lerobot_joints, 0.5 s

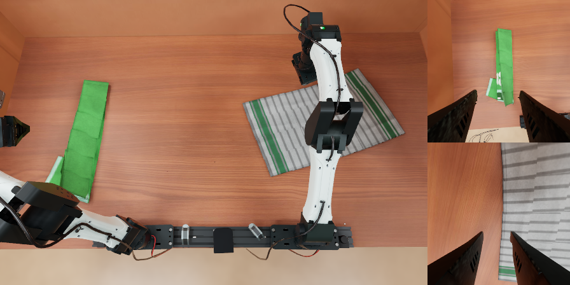R joints -1 147 141 -77 10 72, 522 -288 81, 13 -18 -98, -96 -28 -7, 45. L joints 55 105 119 -90 23 57, 257 513 288, 45 -4 -89, -7 -100 1, 62. Camera 12 12 890, 32 1 -95, 0 -100 -1
{"right_j1.pos": -0.6, "right_j2.pos": 146.9, "right_j3.pos": 141.4, "right_j4.pos": -77.0, "right_j5.pos": 9.8, "right_j6.pos": 71.8, "right_grip.pos": 49, "left_j1.pos": 54.6, "left_j2.pos": 105.1, "left_j3.pos": 118.7, "left_j4.pos": -90.4, "left_j5.pos": 23.0, "left_j6.pos": 57.2, "left_grip.pos": 68}

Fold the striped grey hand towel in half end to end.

{"right_j1.pos": -1.5, "right_j2.pos": 144.3, "right_j3.pos": 132.3, "right_j4.pos": -70.3, "right_j5.pos": 9.3, "right_j6.pos": 71.4, "right_grip.pos": 51, "left_j1.pos": 54.6, "left_j2.pos": 105.1, "left_j3.pos": 118.7, "left_j4.pos": -90.4, "left_j5.pos": 23.0, "left_j6.pos": 57.2, "left_grip.pos": 68}
